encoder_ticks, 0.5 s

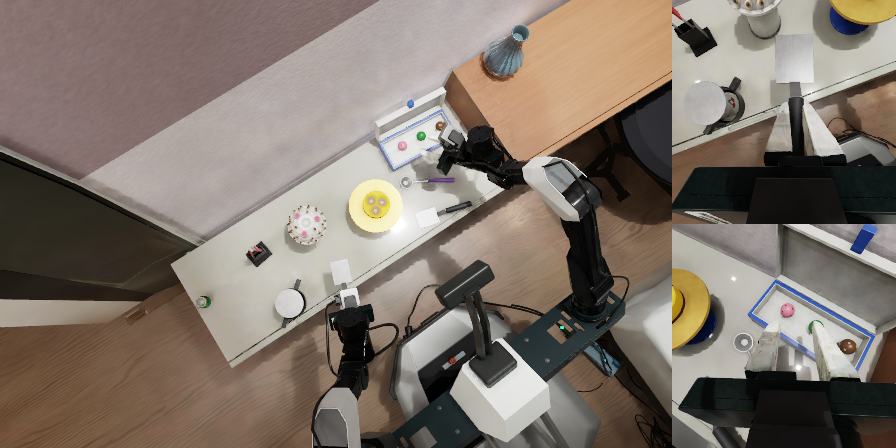R joints 6 102 -64 -34 13 -16, 532 -248 106, 76 33 -56, 41 -91 2, 40. L joints -37 74 -34 -23 20 6, 332 180 145, 60 -25 -76, -40 -92 -1, 16. Camera 350 197 1418, 12 -8 -99, -59 -81 0
2113,3206,1314,1659,2198,1868,40,1622,2893,1666,1790,2281,2122,16

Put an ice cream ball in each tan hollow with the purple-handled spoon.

2055,3206,1380,1709,2399,1692,41,1622,2893,1666,1790,2281,2122,0
